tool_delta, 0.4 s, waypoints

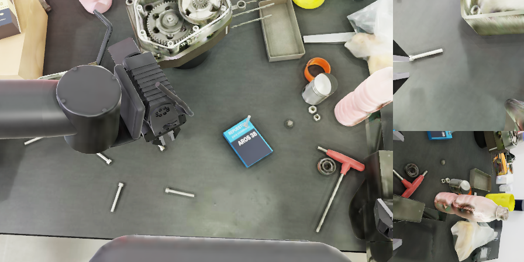R 341 635 89, -20 58 79, 97 3 23, 107. L -61 720 208, 4 100 -6, 88 0 48, 15. Camera 778, 0 96 29, 100 0 0

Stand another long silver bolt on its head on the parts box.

L520478514494473472499
